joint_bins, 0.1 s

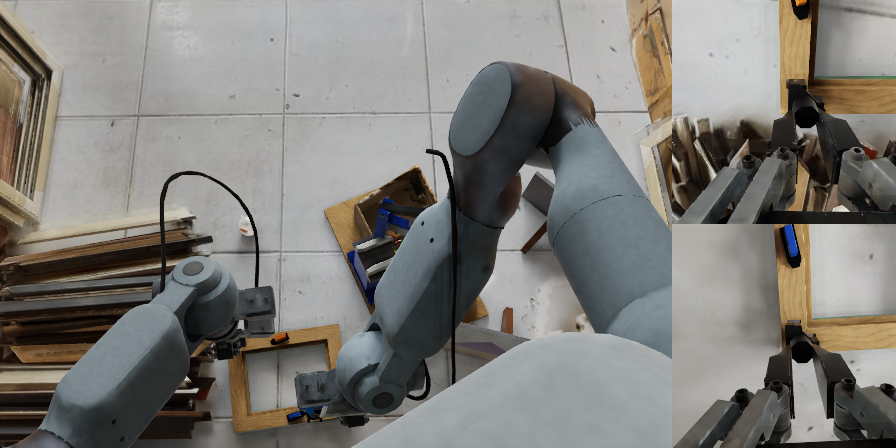R joints 5 73 -110 102 95 -24 35, 210 -46 65, 5 11 -99, 93 -38 0, 16. L joints 17 -67 58 -74 21 34 61, 390 65 59, 0 0 -100, -93 37 1, 16. Camera 105 27 1190, 32 -18 -93, -50 -87 0

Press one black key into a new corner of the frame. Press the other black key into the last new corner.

127 128 128 128 128 128 129 0 128 128 128 128 128 128 128 0
